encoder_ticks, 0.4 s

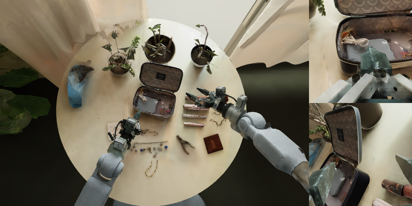R joints 29 43 -98 84 123 1 -25, 602 -50 101, 44 80 -41, 52 -60 -61, 83. L joints 78 -65 -20 -123 -21 34 -5, 485 167 77, 86 -24 -45, -26 -96 0, 0. Camera 269 71 1353, 20 3 -98, 15 -99 0
2373,2542,935,2999,3449,2054,1769,83,2930,1309,1820,651,1806,2436,1991,0

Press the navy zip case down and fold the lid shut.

2341,2579,975,2954,3436,2057,1779,83,2915,1321,1839,666,1798,2429,1978,0
